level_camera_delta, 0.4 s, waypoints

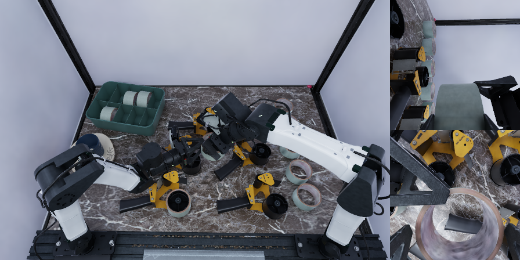R 50 655 406, -40 87 30, 63 2 78, 94. L 6 690 415, 87 2 49, 2 -100 2, 48. Camera 860, -2 82 57, 100 2 0

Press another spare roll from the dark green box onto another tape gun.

R499521499499500500501 L500500500500500500485
